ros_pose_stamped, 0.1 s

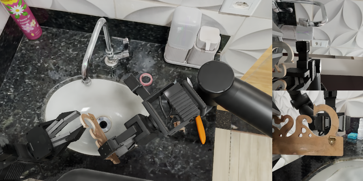R 210 79 135, -65 69 -33, 18 -29 -94, 70. L 270 176 142, 67 -73 16, -74 -67 6, 31. Camera 145 3 753, 36 7 -93, 18 -98 0
right_pose: {position: {x: 0.2099, y: 0.0794, z: 0.1355}, orientation: {x: -0.769, y: -0.276, z: 0.230, w: 0.529}}
right_gripper: {position: 0.0702}
left_pose: {position: {x: 0.2704, y: 0.1760, z: 0.1423}, orientation: {x: 0.600, y: -0.242, z: 0.688, w: 0.329}}
left_gripper: {position: 0.0306}

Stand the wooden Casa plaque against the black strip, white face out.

right_pose: {position: {x: 0.2097, y: 0.0794, z: 0.1355}, orientation: {x: -0.769, y: -0.276, z: 0.230, w: 0.529}}
right_gripper: {position: 0.0581}
left_pose: {position: {x: 0.2752, y: 0.1696, z: 0.1435}, orientation: {x: 0.600, y: -0.243, z: 0.688, w: 0.328}}
left_gripper: {position: 0.0300}
